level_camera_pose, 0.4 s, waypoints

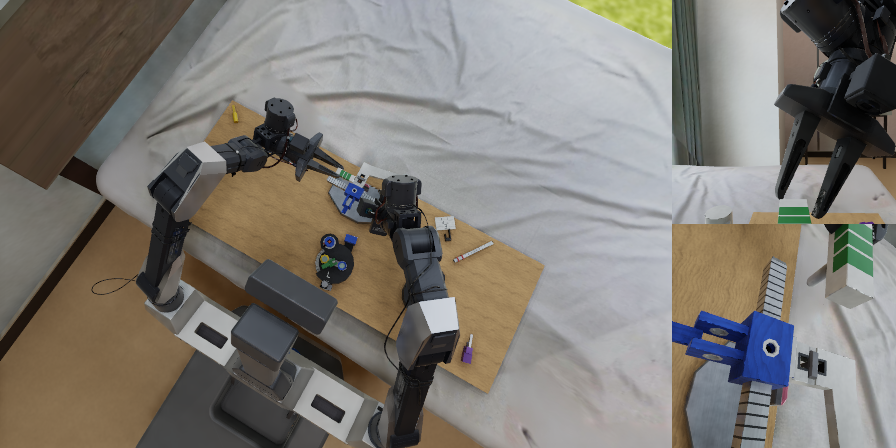R 102 894 268, -16 81 57, 29 -51 81, 34. L 6 865 329, 89 7 -45, -45 2 -89, 15. Camera 1229, 0 97 23, 100 0 0
R526724317484581557529449581034 L501716332589507455455502411015

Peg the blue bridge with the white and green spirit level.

R526724317484581557529449581032 L506720329589503454454500411000
